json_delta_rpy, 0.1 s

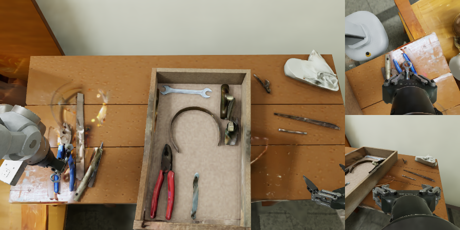R 307 -336 119, 79 23 -57, 28 -96 0, 102. L 329 374 46, 0 0 -100, 41 91 0, 14. Camera 111 55 943, 40 0 -92, -1 -100 0

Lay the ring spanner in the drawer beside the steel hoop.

{"left": {"position": {"x": 6.0, "y": -14.5, "z": 15.0}, "rotation": {"roll": 0.6, "pitch": 0.0, "yaw": 1.1}, "grip": 0.00}}
